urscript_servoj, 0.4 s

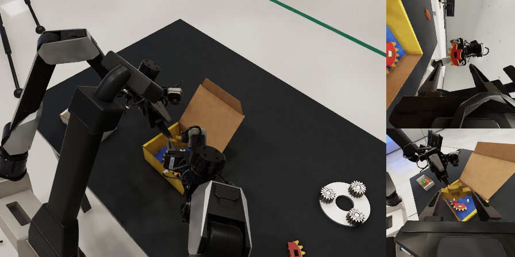R joints 41 77 -26 -51 10 -9, 294 -63 197, 51 82 -27, 79 -57 -23, 69. L joints -31 98 -55 -35 -66 -54, 310 11 190, -12 -99 -1, 1 -1 100, 64. Camera -106 -516 964, 45 47 -76, 72 -69 0
servoj([0.7150, 1.3464, -0.4511, -0.8952, 0.1819, -0.1641]) # right
rq_move(74) # right
servoj([-0.5356, 1.7124, -0.9537, -0.6041, -1.1554, -0.9508]) # left
rq_move(86) # left

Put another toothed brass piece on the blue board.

servoj([0.7469, 1.4462, -0.4180, -1.1169, 0.1880, -0.1457]) # right
rq_move(146) # right
servoj([-0.5209, 1.7439, -0.9011, -0.8038, -1.2167, -1.0979]) # left
